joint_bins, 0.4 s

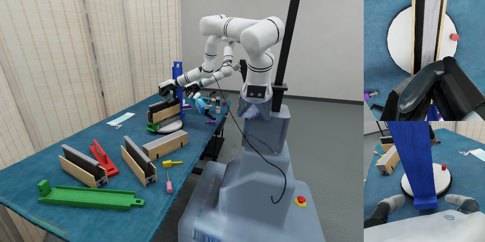R joints 55 -71 -9 -107 -32 65 27, 425 -202 138, 23 87 -43, 94 -32 -14, 67, tips -4 83 136, -13 139 153, -15 87 76, -34 79 72, -51 80 66. L joints -132 -101 14 -74 -53 52 56, 467 -36 144, 5 -2 -100, 97 -23 6, 8, tips 0 96 114, 21 110 146, 21 87 84, 37 78 73, 54 80 67. Camera 1 906 486, 34 -85 -40, -93 -37 -1

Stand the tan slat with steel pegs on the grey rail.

128 128 128 128 128 128 128 170 128 128 128 128 128 128 128 128 128 128 128 128 128 128 128 129 126 128 130 128 128 128 0 128 128 128 128 128 128 128 128 128 128 128 128 128 128 128
